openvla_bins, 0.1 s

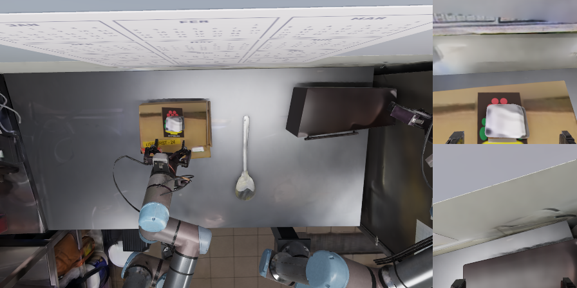R 501 -93 717, -11 -49 86, 96 18 23, 87. L -159 -8 934, 3 -69 72, 100 6 2, 87. Camera 1200, 0 20 -98

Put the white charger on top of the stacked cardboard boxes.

done
